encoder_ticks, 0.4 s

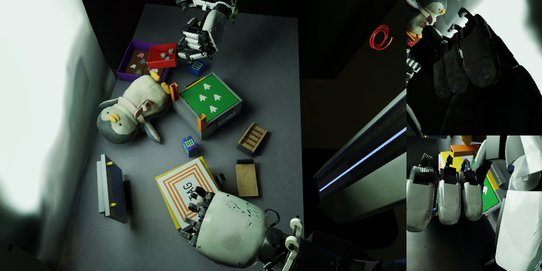R joints -44 -64 90 -58 63 -84, 533 -193 108, 46 15 -88, 3 -99 -15, 17, tips 42 94 67, 45 51 72, 24 75 5, 38 73 -10, 51 70 -25. L joints 73 -32 57 -11 -62 35, 437 282 188, 8 -74 -67, 93 -19 31, 35, tips 34 -99 76, 37 -39 78, 22 -73 12, 37 -72 -1, 51 -71 -14. Camera 461 380 678, 1 -46 -89, -100 -2 0
1545,1320,3074,1394,2761,1096,17,42,94,67,45,51,72,24,75,5,38,73,-10,51,70,-25,2883,1688,2702,1923,1345,2446,35,34,-99,76,37,-39,78,22,-73,12,37,-72,-1,51,-71,-14

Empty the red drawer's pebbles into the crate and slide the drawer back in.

1566,1293,3119,1390,2773,1125,0,42,94,67,45,51,72,24,75,5,38,73,-10,51,70,-25,2883,1688,2702,1923,1345,2446,40,34,-99,75,37,-39,78,22,-73,12,37,-72,-1,51,-71,-14
